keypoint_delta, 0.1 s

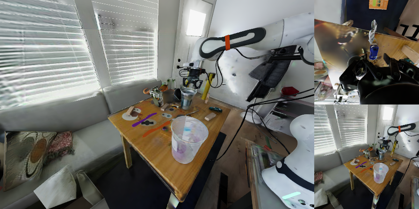R 251 315 682, -12 97 -23, 86 -2 -51, 58. Camera 371, 1 54 84, 100 -1 0

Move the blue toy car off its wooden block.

R500515499503500504494502506
